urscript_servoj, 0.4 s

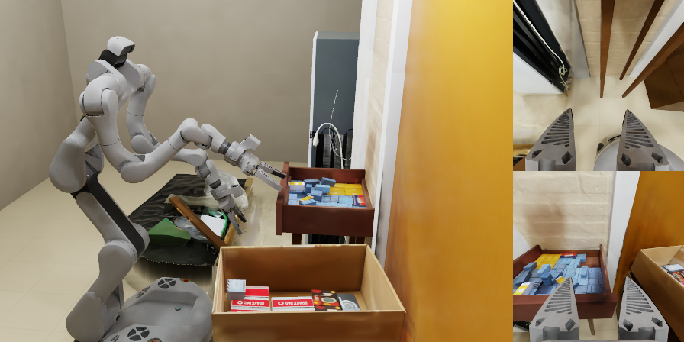R joints -46 10 -15 -126 2 -71 -20, 660 -107 153, 86 -1 -51, -1 -100 0, 119. L joints 66 1 -1 -101 0 55 -1, 446 243 -227, 50 1 -87, 0 -100 -1, 119. Base. Camera 797 -1787 811, -13 93 -34, 99 14 0
servoj([-0.8024, 0.1759, -0.2620, -2.1980, 0.0339, -1.2463, -0.3550]) # right
rq_move(3) # right
servoj([1.1605, 0.0162, -0.0142, -1.7652, 0.0002, 0.9556, -0.0134]) # left
rq_move(3) # left
set_base([0.000, 0.000, 0.0000])

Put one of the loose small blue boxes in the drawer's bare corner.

set_base([0.016, 0.012, 0.0000])
